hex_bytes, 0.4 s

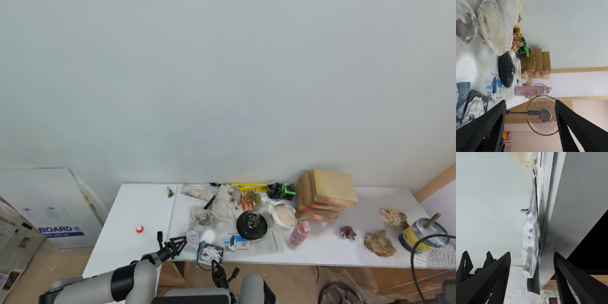R -43 1191 302, -43 -1 90, 1 100 1, 50. L -193 1044 369, 79 4 61, 7 -100 -3, 56. Camera 1204, 2 72 69, 100 -3 0

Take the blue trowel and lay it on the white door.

80780082E8008008007238008008008008008005C2
